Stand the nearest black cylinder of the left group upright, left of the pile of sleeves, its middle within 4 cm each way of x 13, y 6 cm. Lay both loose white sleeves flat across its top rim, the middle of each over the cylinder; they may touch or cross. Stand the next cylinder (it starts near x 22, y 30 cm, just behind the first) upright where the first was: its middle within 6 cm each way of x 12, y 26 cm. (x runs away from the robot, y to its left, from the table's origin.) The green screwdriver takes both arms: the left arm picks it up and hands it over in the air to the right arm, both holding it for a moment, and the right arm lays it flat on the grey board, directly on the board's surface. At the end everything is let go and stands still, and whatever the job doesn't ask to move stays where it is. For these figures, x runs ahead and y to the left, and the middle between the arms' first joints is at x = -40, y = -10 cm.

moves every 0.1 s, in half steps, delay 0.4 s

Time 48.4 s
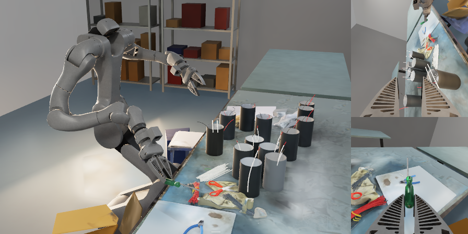C520 R492686586543555428419488442023e375648665 L534635742540530413462591514059e427591852

R505552483509510497500
R501548491
R497544491e514496522
R496532495e519496529
R499524504
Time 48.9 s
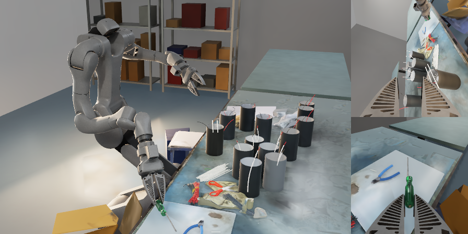C520 R485700569523570433406500467023e405652677 L534635742540530413462591514059e427591852

R500514500
R496512495
R497506497e510498511
R497502497e510498511
hold
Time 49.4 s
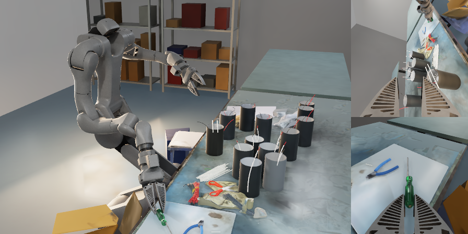C520 R485708568523571434405501468023e407651680 L534635742540530413462591514059e427591852

R499496496
R498496494
R498496494
R499498496
hold
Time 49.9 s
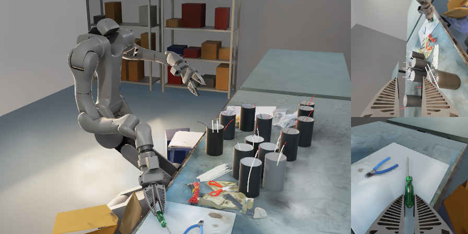C520 R485710568523571433405501468023e408651682 L534636742540530413462591514059e427591852

hold
R499498498498500501530
R499498498498500501530
R501500502500500500519
hold
hold
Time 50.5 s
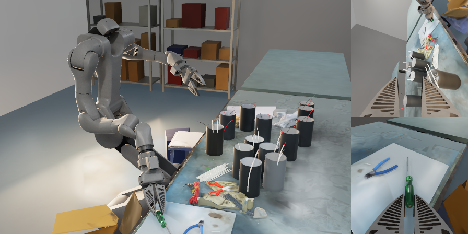C520 R485710567523571433405501469028e408651682 L534636742540530413462591514059e427591852

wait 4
R500476500
R501452502
R499424515
R496408529
R495414534e541484536
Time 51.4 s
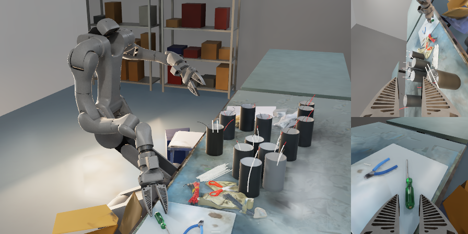C520 R485709567522571433405500469051e408651682 L534636742540530413462591514059e427591852

R495428534e541482538
R497450527
R497476510e513494508 Le498502501
R496484506
R499488504
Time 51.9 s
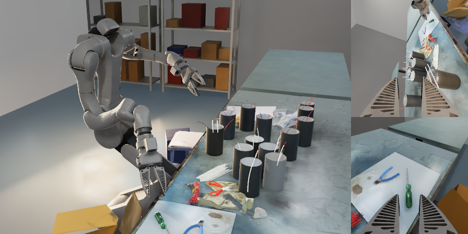C520 R483690573522570433405500468051e414649686 L534636742540530413462591514059e427591852

R503494503
hold
hold
hold
hold
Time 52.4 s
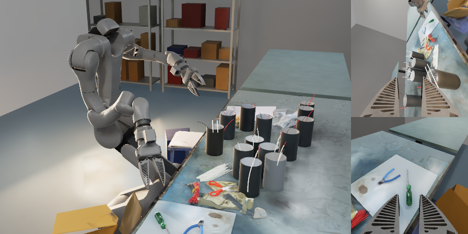C520 R482685576522570433405500469051e417647690 L534636742540530413462591514059e427592852

hold
hold
hold
hold
hold
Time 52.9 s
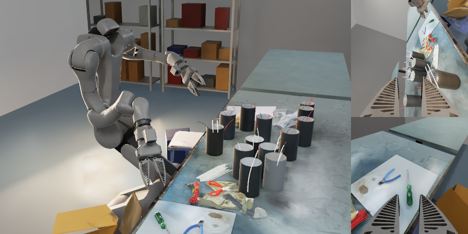C520 R482684576523570433405500469051e417647690 L534636742540530413462591514059e427592852

hold
hold
hold
hold
hold
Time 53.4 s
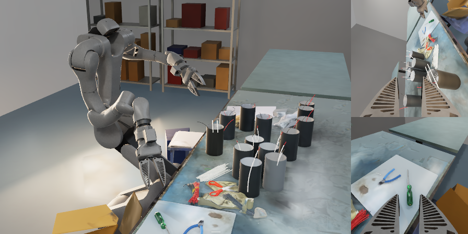C520 R482684576523571433405500469051e417647690 L534636742540530413462591514059e427592852

done
